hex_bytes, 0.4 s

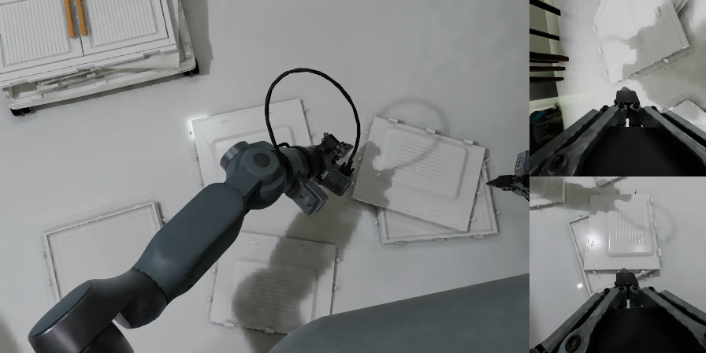R 433 1115 289, -53 83 16, 27 -1 96, 0. L 167 1112 363, 61 68 40, -45 72 -53, 0. Camera 1182, 0 96 26, 100 0 0

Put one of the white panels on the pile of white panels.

7908188487F980A837FFF8277E68DF82681D850FFF
